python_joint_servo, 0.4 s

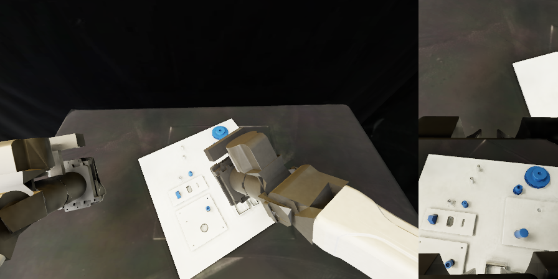R joints 33 92 66 -27 0 0, 326 -38 92, 50 33 -80, 54 -84 -1, 34. L joints 9 81 60 -34 0 0, 329 300 113, 57 9 -82, 15 -99 0, 21. Camera 173 26 553, 56 -3 -83, -7 -100 -1
right.servo_j([0.576, 1.613, 1.153, -0.465, -0.008, 0.007])
right.gripper.move(0.034)
left.servo_j([0.150, 1.410, 1.050, -0.596, -0.003, -0.001])
left.gripper.move(0.021)

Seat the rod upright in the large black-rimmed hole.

right.servo_j([0.441, 1.723, 1.312, -0.544, -0.003, 0.000])
left.gripper.move(0.022)
